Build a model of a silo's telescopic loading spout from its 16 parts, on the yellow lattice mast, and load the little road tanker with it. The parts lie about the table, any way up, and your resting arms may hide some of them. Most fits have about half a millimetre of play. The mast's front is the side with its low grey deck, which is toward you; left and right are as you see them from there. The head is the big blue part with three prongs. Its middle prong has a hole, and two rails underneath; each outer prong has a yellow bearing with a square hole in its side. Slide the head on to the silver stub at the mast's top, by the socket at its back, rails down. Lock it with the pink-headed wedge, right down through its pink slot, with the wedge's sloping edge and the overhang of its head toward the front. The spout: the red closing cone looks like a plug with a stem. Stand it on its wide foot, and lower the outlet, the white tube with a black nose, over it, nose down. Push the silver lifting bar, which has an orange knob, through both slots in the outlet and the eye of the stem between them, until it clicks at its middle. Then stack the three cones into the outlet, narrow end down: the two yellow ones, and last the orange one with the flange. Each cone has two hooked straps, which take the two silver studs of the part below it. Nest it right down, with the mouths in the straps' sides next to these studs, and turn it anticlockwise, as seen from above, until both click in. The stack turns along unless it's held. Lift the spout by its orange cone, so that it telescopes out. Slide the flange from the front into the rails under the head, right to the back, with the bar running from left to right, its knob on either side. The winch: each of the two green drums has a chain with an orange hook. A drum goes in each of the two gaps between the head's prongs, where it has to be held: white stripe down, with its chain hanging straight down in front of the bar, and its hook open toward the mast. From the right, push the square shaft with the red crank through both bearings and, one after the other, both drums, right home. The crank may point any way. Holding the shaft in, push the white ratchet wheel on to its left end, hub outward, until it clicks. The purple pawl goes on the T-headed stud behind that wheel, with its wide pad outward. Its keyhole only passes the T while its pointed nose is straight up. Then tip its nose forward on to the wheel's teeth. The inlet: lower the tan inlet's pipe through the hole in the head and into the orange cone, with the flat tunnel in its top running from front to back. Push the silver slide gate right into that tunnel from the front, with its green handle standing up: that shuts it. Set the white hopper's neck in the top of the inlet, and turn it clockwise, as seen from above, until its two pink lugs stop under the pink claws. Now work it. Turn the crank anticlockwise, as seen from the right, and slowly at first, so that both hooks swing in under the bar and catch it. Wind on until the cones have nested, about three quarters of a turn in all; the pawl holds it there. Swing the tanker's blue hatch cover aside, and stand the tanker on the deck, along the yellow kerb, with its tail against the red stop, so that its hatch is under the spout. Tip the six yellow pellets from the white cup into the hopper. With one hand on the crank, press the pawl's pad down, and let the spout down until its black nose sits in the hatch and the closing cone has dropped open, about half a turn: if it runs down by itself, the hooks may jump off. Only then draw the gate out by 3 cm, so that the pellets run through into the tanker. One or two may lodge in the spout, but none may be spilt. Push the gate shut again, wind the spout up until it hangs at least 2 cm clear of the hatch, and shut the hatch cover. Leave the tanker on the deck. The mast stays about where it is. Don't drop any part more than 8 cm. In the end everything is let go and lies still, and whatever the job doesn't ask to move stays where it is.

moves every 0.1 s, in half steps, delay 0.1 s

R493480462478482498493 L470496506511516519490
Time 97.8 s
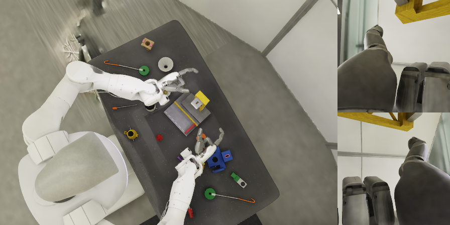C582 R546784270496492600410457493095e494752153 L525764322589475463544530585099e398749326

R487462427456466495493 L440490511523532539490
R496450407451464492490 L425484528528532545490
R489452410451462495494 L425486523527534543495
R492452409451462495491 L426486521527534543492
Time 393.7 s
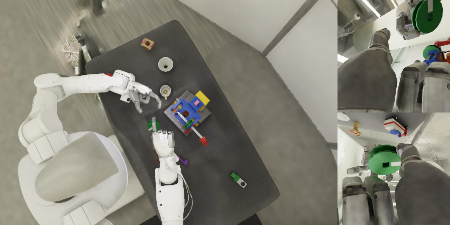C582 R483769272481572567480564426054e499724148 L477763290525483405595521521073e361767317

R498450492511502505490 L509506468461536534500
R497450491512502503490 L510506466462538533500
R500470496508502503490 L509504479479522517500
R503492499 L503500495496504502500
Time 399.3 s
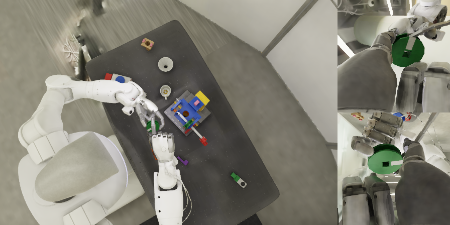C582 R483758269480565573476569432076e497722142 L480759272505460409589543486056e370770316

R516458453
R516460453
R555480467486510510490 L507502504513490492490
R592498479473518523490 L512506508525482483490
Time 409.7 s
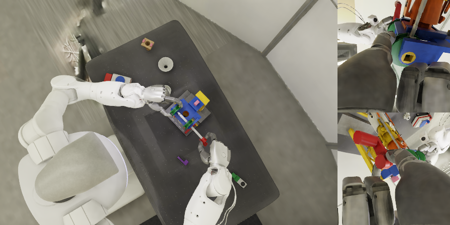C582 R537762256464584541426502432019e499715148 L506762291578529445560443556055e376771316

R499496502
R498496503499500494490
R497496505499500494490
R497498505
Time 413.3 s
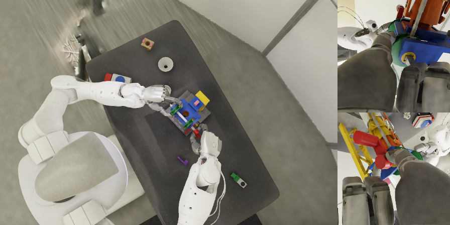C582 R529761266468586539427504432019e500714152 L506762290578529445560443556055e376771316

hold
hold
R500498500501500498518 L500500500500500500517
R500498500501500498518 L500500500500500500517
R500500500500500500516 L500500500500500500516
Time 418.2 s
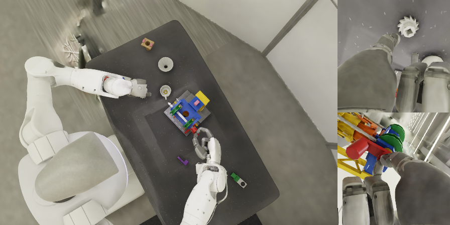C582 R528761266434538565425478437000e500726151 L462812322496598517597500523038e360746328

R494500506497502501500
R494500506
R497500505
hold
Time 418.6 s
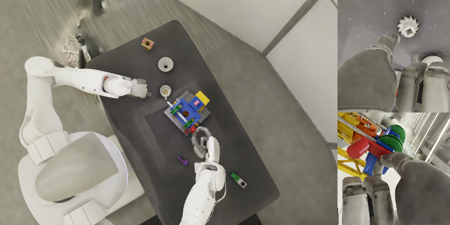C582 R527761267435539565425477438000e500726151 L462812322496598517597500523038e360746328

hold
R500500500
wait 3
L501512503496508500500
L500522504494514498500
L501524506494514498500
L501522503494512498500
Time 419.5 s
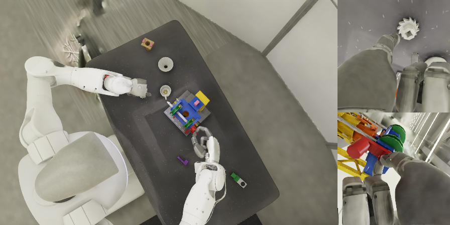C582 R527761267435539565425477438000e500726151 L462815322497599515599500517038e360746328

L501518503495510497500
L501516503497508498500
L501516503496508500500e508490505
L501514503496508500500e510488507
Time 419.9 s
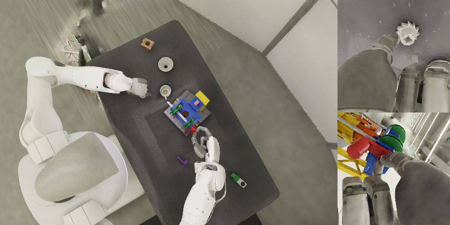C582 R527761267435538565425477438000e500726151 L462819323499599511600500509038e360746328

L503510507497508498500
L501512503497506498500
L500510500498506499500
L500508500
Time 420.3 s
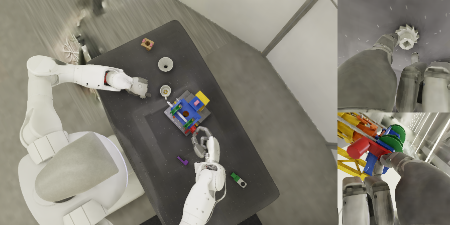C582 R527761267435538565425477438000e500726151 L462821324501600509600499504038e361745329

L502508501
L502508501
L501508498e507490504
L501508498e508488505
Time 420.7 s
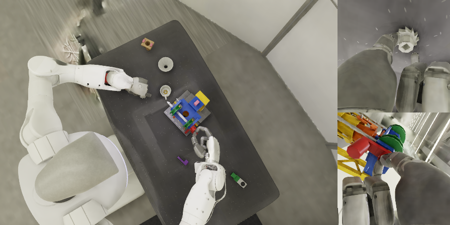C582 R527761267435538565425477438000e500726151 L462823324500600508600499503038e362746329

L502504504
L502506501
L502506501
L500508500
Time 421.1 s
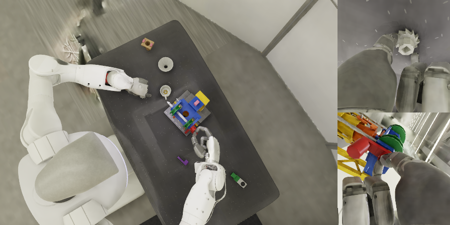C582 R527761267435538565425477438000e500726151 L462824324501600509600499503038e363745330

L500508500
L502508501
L502508501
L501504498498502499460e507490504
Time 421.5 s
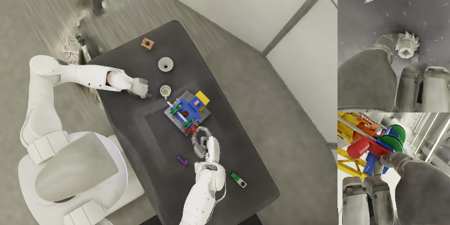C582 R527761267435538565425477438000e500726151 L462826324501600509600499503038e363745330

L501500498498502499460e506490506
L500500500500500500466
L500500500500500500466
L500500500500500500466
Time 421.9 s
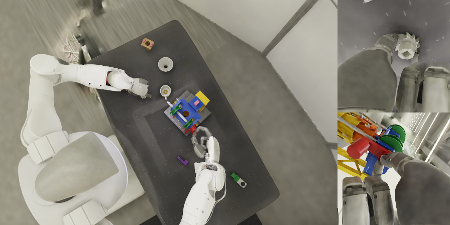C582 R527761267435538565425477438000e500726151 L462826324501600508600499502037e364744330

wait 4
L500500500500500500514
L500500500500500500508
L500500500500500500508
hold
hold
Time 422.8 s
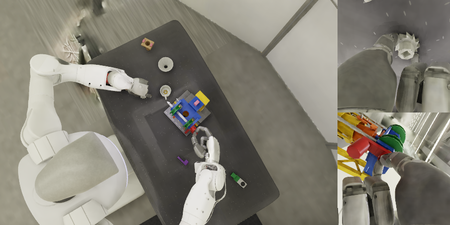C582 R527761267435538565425477438000e500726151 L462826324501600508600499502039e364744330

hold
L503496499501508503500
L505492496501516503500
L505492496502512501460
L503498499500504500460
L501500498500500500482
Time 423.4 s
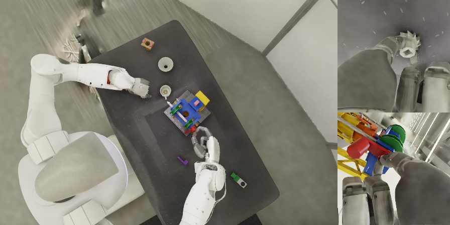C582 R527761267435538565425477438000e500726151 L463825324500600509600500495021e365744330

L501500498500500500482
L500500500500500500482
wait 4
L503470499496498500490
L505442496494496498490
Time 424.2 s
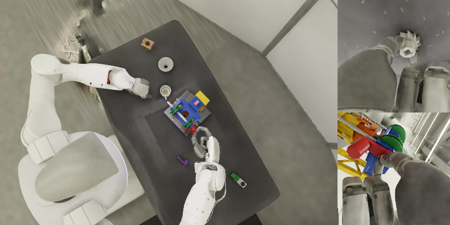C582 R527761267435538565425477438000e500726151 L463824323500600508600500495021e365744331

L524420489472486491490
L541412481449476486490
L545408479444474483490
L541408477445472481490
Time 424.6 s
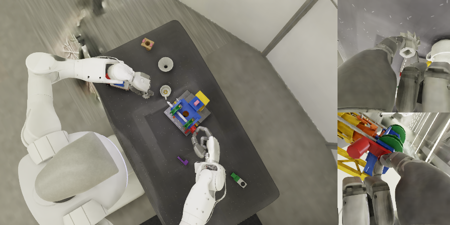C582 R527761267435538565425477438000e500726151 L469807320508598482599494509021e363741331

L537410479445472481490
L535410480444472480490
L534414477445472479490
L534420477446472480490
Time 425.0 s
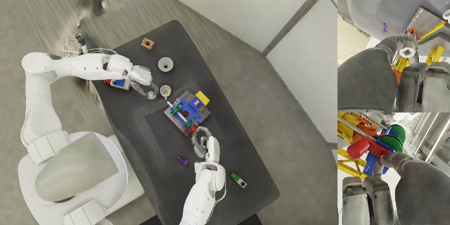C582 R527761267435538565425477438000e500726151 L477787315529580447594488533021e361740331

L532426476445472479490
L531430475445472479490e494498498
L532438473445474479490e500504500
L534440474446474477490
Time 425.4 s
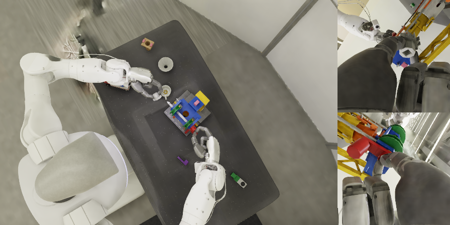C582 R527761267435538565425477438000e500726151 L484772310553547429582493556021e359741330

L534450470446474477490
L537456469445474479490
L522476481467486488490
L505494492492496497490
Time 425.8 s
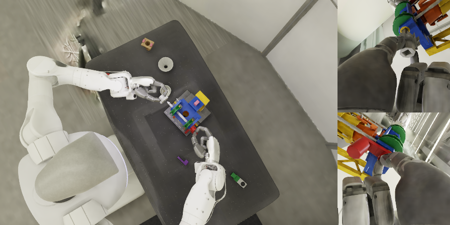C582 R527761267435538565425477438000e500726151 L491762305570510429570506571021e362747329

hold
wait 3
L503500499
L505500496
L506498494499500502490
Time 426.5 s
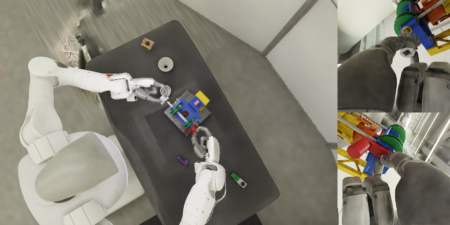C582 R527761267435538565425477438000e500726151 L492761304571509430569506572021e362748329

L506498494
L505498496499500502490
L503500495
L504500493
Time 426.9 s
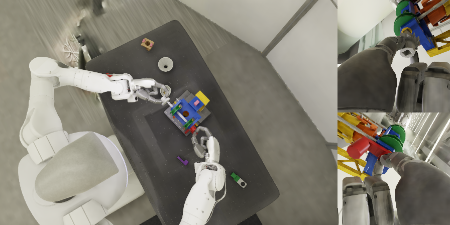C582 R527761267435538565425477438000e500726151 L493761303571509430569508572021e363748329

L506500494
L505500492
L504500493
L504500493
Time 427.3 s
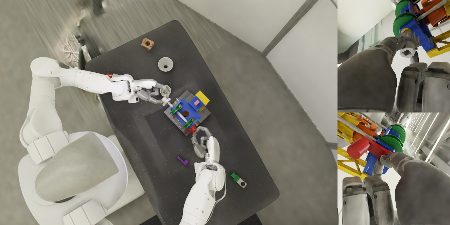C582 R527761267435538565425477438000e500726151 L494761303572509431569508572021e364749329

L504500491
L504500491
L505500489
L504500491
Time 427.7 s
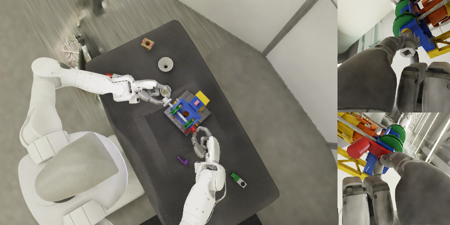C582 R527761267435538565425477438000e500726151 L495761302572509431568508573021e365749328

L500500500500500500490
L500500500
hold
hold
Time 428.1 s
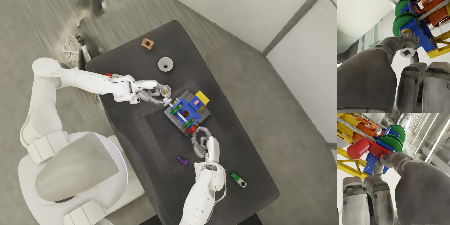C582 R527761267435538565425477438000e500726151 L495761302572509431568508573021e365750328

hold
L502500497
L505498496
L505498496
L505500496
L505500496
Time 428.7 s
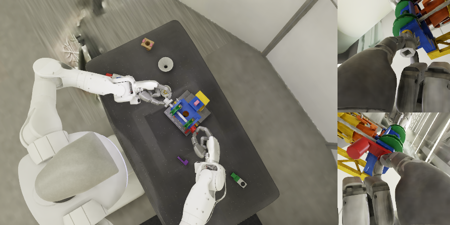C582 R527761267435538565425477438000e500726151 L496761301572509431569508572021e366750328

L506500494
L505500496
L505500496
L505500496
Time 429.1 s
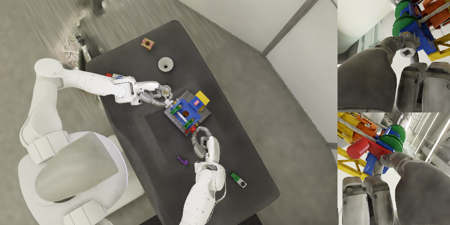C582 R527761267435538565425477438000e500726151 L497761300572509431569508572021e367751328

L506500494
L505498496
L505500496
L506500494
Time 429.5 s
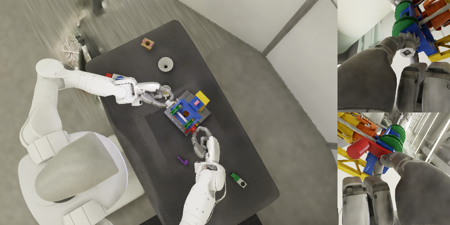C582 R527761267435538565425477438000e500726151 L498761299572509431569508572021e368752328

L506500494
L503500495
L503500495
L505500496
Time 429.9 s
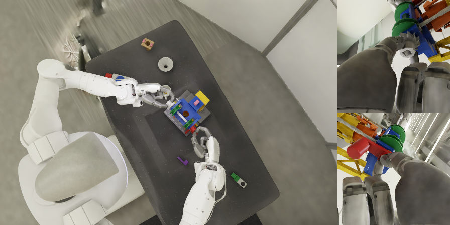C582 R527761267435538565425477438000e500726151 L499761298572509431569508572021e369752328

L506500494
L506500494
L500500500
L500500500
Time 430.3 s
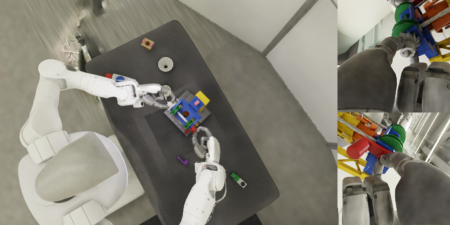C582 R528761267435538566424477439000e500726151 L500761297572509431569507572021e370753328

L500500500
hold
hold
hold
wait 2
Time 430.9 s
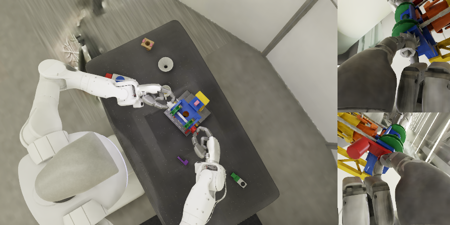C582 R528761267435539566424477439000e500726151 L500761297572509431569507572021e370753328

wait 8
L499500502500500500514
L499500502500500500513
L500500500500500500512
hold
hold
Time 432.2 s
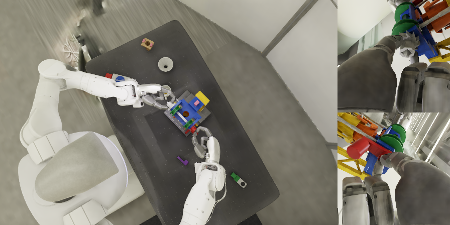C582 R528761267435539565425477439000e500725150 L499761297572509431569507572028e369753328

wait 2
R516492482 L479498517
R536484463 L461496534
R520482454488496482514 L464532519480504506500
R492484454474492466508 L473566494461510513500
R478508453466490457510 L480578475450518518500
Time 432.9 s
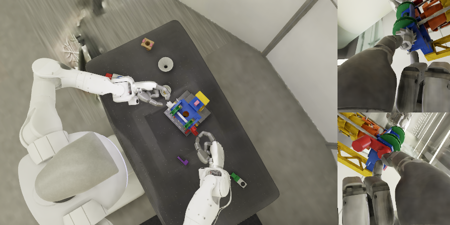C582 R530759259437548560425479438005e499723147 L493765300570504428570517569028e365751328

R471536453462490452505 L485576469446522517500
R470564454464490453510 L491562463446526517500
R472580455466490454508 L492550461449530520500
R473592461467490459510 L493532460451534521500
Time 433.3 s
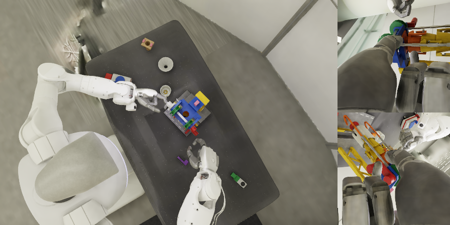C582 R524769250456581538424488436015e496718140 L490779294557482420576549543028e366757325

R475592465472492463507 L497522457452536519500
R476596468474492466506 L498508456455538518500
R477598469476492468500 L496498455458542518500
R478600471476492468500 L491492456459544519500
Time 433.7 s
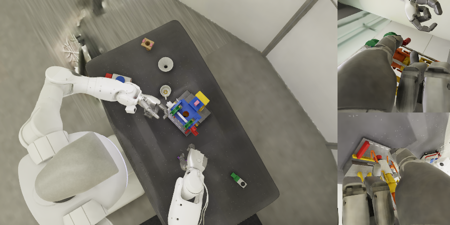C582 R518790242479596516427495432024e495718139 L489783284538460416573569500028e372762323

R478600471475494469500 L486490455459544519500
R477598473476494470500 L468504453462544518500
R477600473476492470500 L454520449463544517500
R486558484486496484500 L471516472479524510500
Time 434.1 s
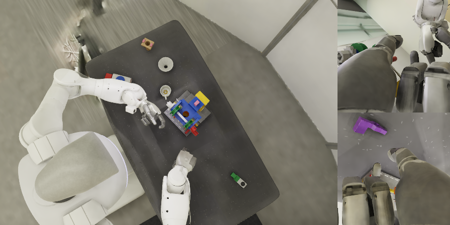C582 R514811236502600497429499429025e498721143 L484784274518440422555572457028e379765321

R495514497 L493502493496506502500e507494504
Le506492506
hold
hold
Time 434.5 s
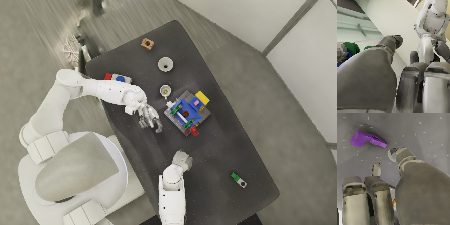C582 R512816235506600493430499428025e499723146 L482785272514436424550571450028e381765321

hold
R502508501
R501516498502498501500
R499518497
R499516497
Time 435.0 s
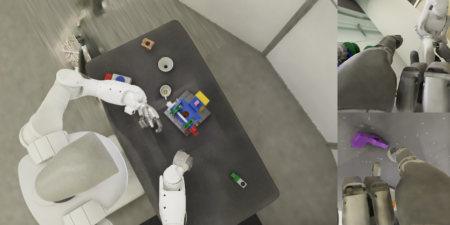C582 R513818234506600494430500428025e499724146 L481785272514436424550571450028e381765321

R500514500503500499500
R500512500
R498510499
R498510499
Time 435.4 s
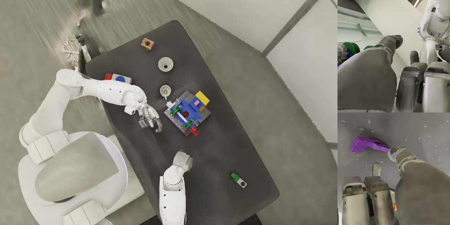C582 R513820234506600495430501428025e499725147 L481785272514436424550571450028e381765321

R500510500
R500508500
R500508500
R499508497502498501500e497512493
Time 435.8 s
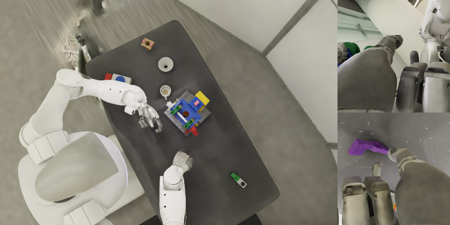C582 R513822234506600495430501428025e499726147 L481785272514436424550571450028e381765321

R499508497e497512493
R499510497
R500510500
R500508500
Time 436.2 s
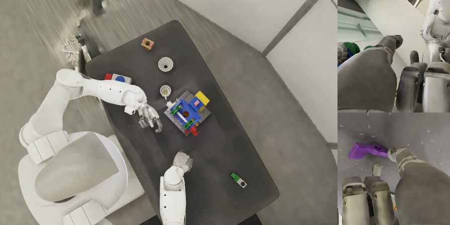C582 R513824234506600496431501428025e499727147 L481785272514436424550571450028e381765321

R498508499
R497508501503498499500
R498510499
R498506499
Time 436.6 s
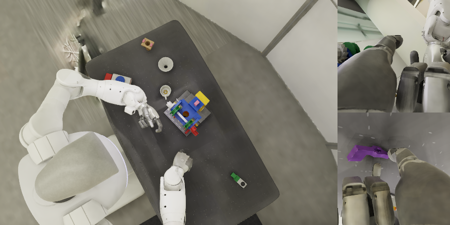C582 R513825234506600497431502427025e499728147 L481785272514436424550571450028e381765321

hold
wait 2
R500504500500500500496
R500508500
R500508500
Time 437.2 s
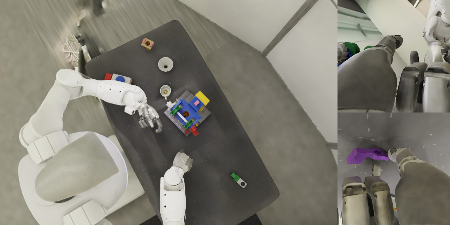C582 R513826234506600497431502427024e499729147 L481785272514436424550571450028e381765321

R500506500
R500508500
R500508500
R501504498
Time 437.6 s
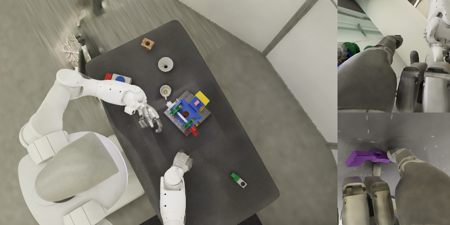C582 R513828234506600497431502427023e499729148 L481785272514436424550571450028e381765321

hold
hold
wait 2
R500500500500500500479
R500500500500500500479
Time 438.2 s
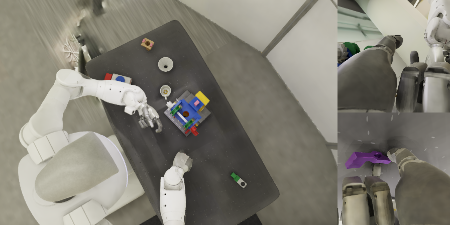C582 R513828234506600497431502427015e499729148 L481785272514436424550571450028e381765321

hold
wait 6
R496470502500500504496
R494440506500500507496
R476424525507498533496
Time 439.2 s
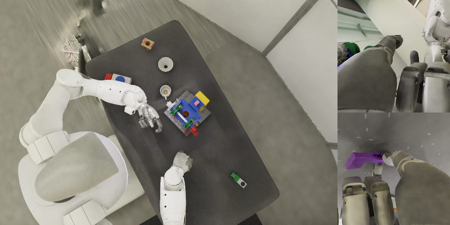C582 R513824234504600497431501427007e499728147 L481785272514436424550571450028e381765321

R454418542512498558496
R451414547514498564496
R451416547512496563496
R448418547514496564496
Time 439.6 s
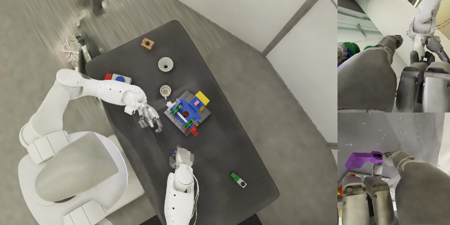C582 R504806242464593505436479426007e499724145 L481785272514436424550571450028e381765321

R447418549514496564496
R448418547513496565496
R445418548513496565496
R445420548513496565496
